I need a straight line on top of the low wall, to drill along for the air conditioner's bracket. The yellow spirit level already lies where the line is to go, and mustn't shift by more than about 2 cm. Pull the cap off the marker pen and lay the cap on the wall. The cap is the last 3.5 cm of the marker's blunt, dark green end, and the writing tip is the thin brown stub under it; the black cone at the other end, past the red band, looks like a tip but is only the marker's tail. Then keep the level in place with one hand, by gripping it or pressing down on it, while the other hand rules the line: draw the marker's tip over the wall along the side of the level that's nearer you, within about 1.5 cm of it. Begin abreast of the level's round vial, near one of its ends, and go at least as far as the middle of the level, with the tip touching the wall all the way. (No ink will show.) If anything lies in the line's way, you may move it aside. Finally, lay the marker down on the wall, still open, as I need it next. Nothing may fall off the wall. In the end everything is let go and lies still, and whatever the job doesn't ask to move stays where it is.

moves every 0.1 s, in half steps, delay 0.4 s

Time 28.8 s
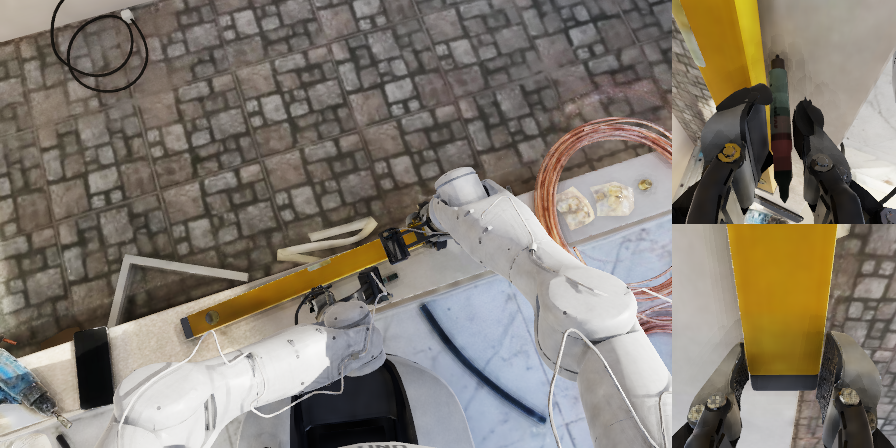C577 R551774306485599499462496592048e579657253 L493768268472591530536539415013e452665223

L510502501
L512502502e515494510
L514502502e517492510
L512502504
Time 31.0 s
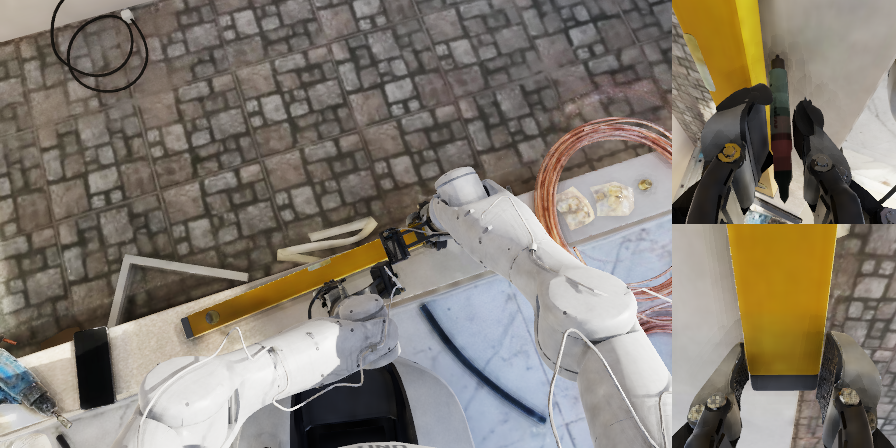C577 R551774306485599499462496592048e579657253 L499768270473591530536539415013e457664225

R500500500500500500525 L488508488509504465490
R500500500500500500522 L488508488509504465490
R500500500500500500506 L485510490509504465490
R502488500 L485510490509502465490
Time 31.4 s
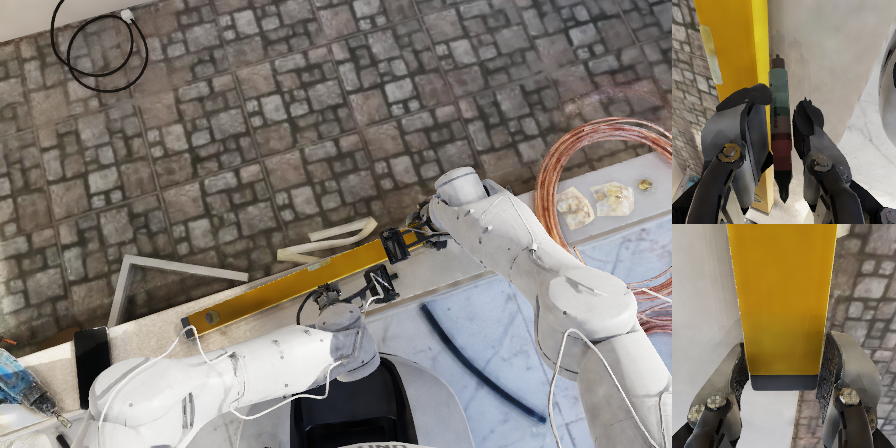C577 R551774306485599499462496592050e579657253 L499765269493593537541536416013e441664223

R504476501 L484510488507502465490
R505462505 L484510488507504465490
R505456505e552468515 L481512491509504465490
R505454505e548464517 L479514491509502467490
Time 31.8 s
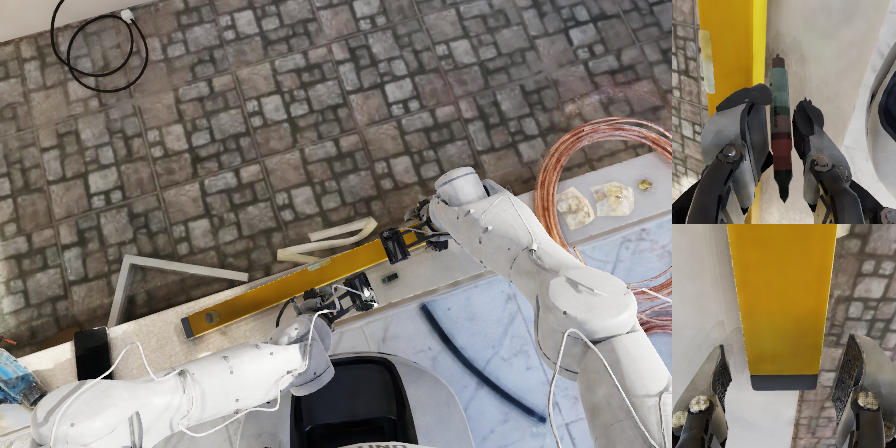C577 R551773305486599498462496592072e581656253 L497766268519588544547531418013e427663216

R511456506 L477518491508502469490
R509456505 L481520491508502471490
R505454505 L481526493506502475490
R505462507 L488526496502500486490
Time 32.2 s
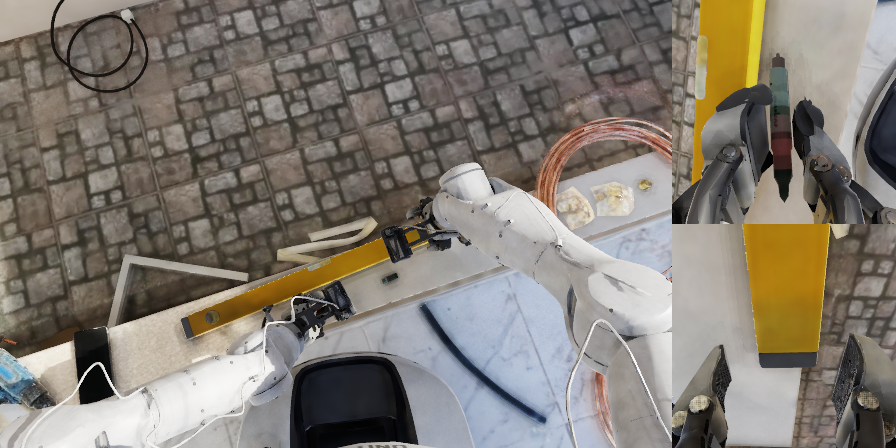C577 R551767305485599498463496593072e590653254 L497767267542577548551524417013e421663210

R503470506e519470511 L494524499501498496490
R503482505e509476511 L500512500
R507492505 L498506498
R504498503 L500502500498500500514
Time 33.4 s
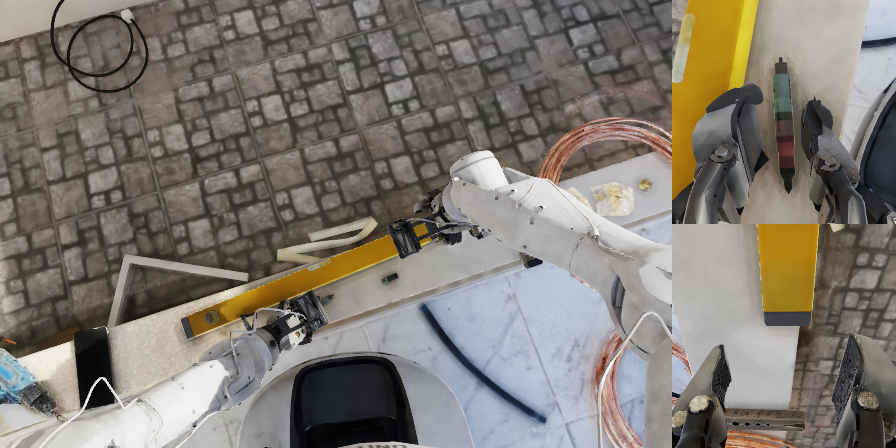C577 R553756306485599498462496592072e599645257 L494773266558563551553518417024e422666205

L489452490
Re494484511 L489460492
Re494482513 L491468493
L493476495
L495482495
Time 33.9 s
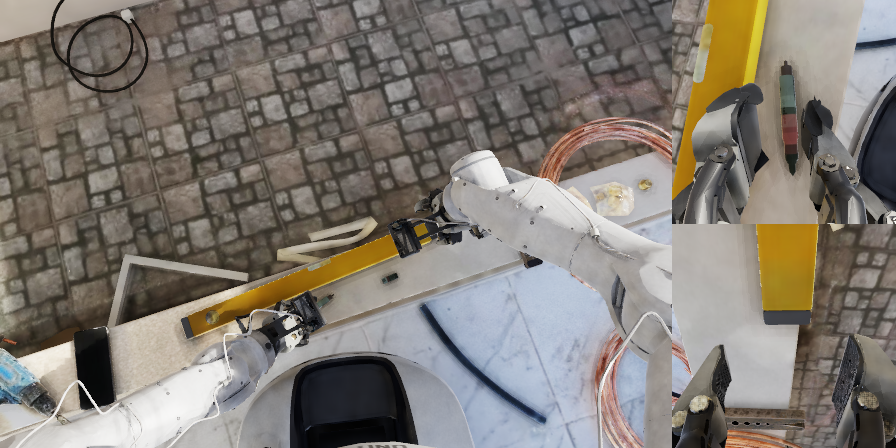C577 R554756306485599498462496592072e599644257 L493766264558563551554518417024e416662204

R496498499 L494484497
R494498499 L494484497
Re493488509 L494486497
Re492486511 L493486495
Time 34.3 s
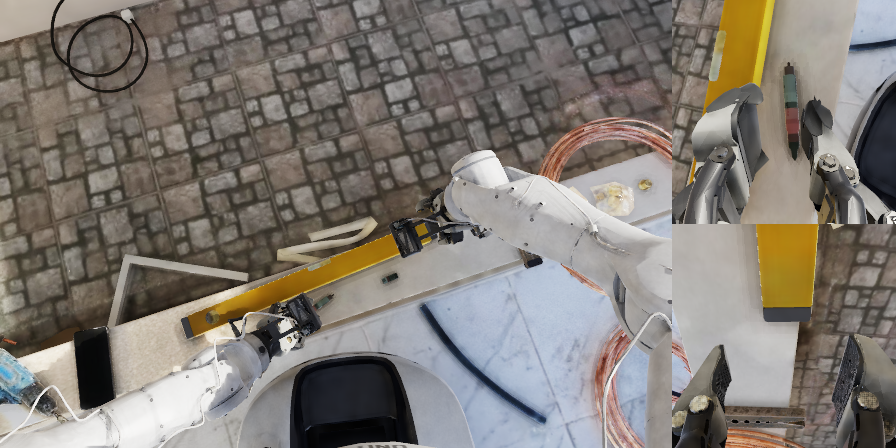C577 R554756306486599499462496592072e598642259 L491760263558563551553518417024e411659203

L492488497
L496492499
hold
hold
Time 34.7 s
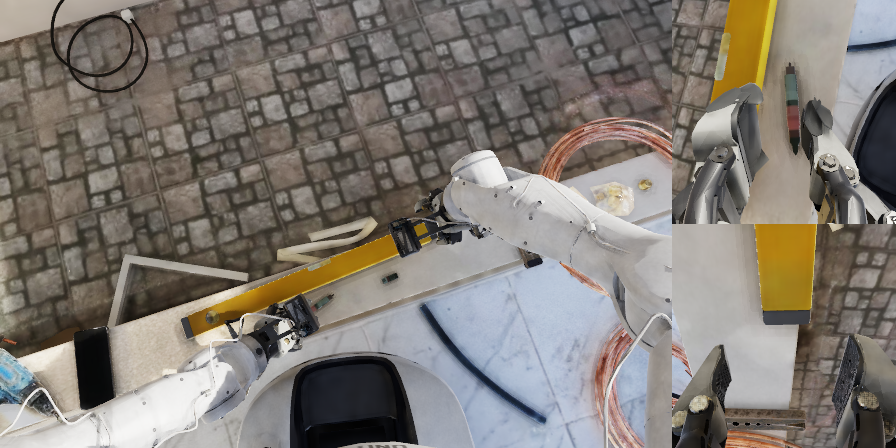C577 R554755306485599499462496593072e598641259 L490757262558563551553518417024e409657202

hold
hold
hold
hold
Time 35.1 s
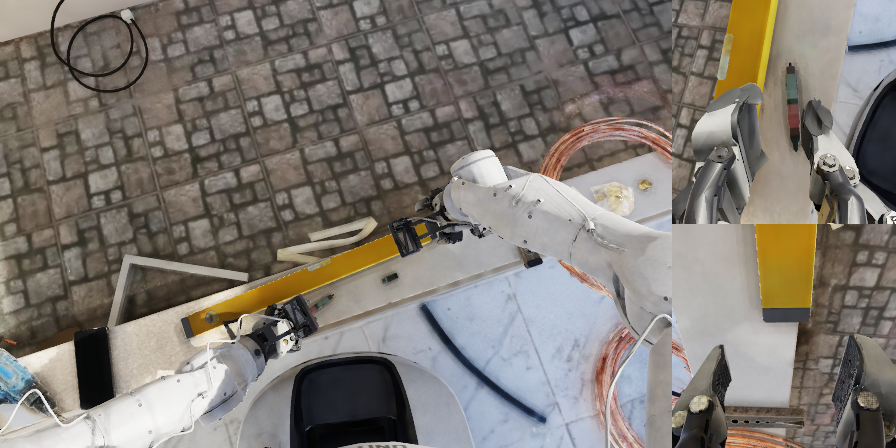C577 R554755306486599499462496592072e597641260 L490756262558563551553518417024e407657202

hold
hold
hold
hold
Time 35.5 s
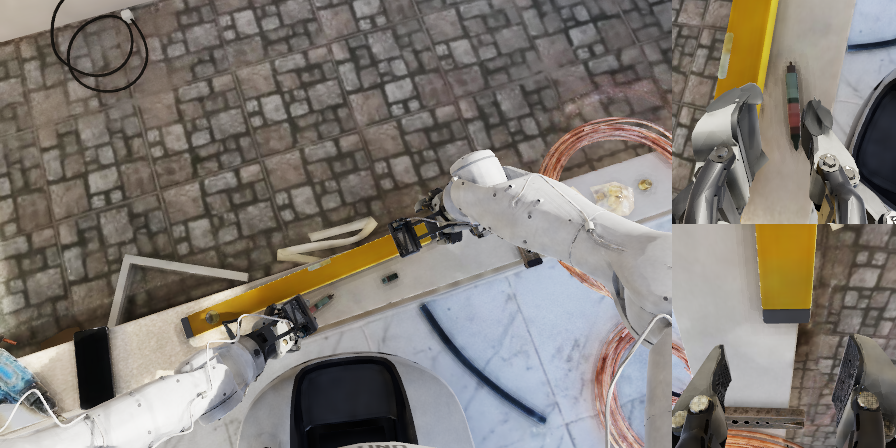C577 R554755306486599499462496592072e597641260 L490756262558563551553518417024e407656202

hold
hold
hold
hold
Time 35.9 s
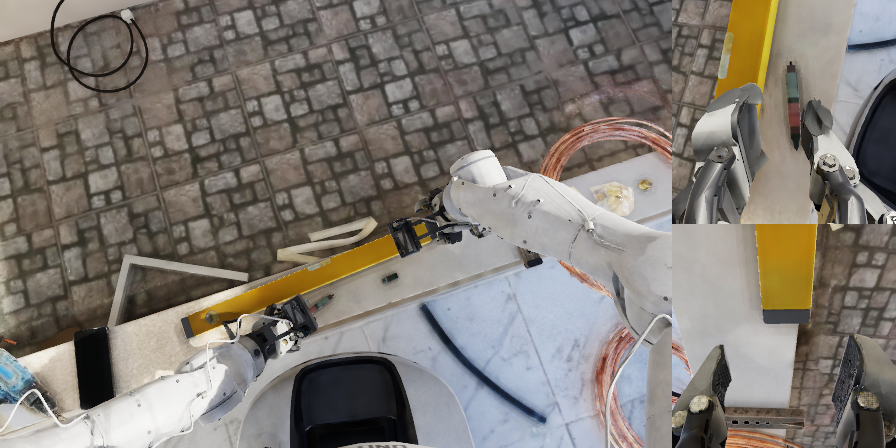C577 R554755306486599499462496592072e597641260 L490756262558563551553518417024e407656202

hold
hold
hold
hold
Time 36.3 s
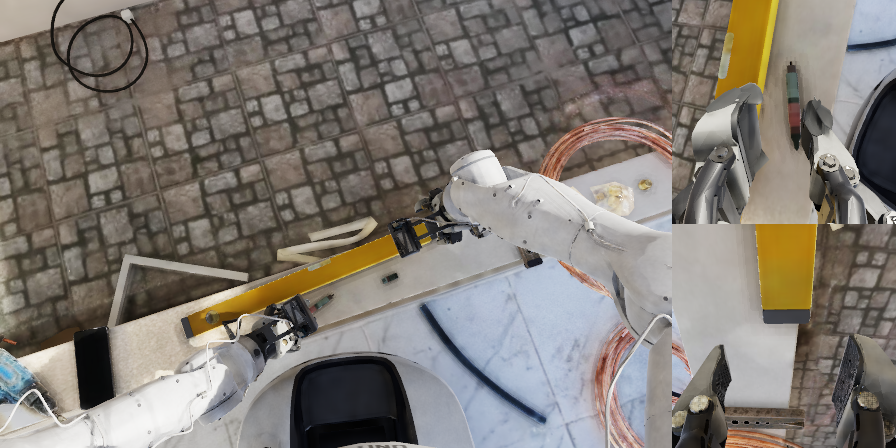C577 R554755306486599499462496592072e597641260 L490756262558563551553518417024e407656202

done
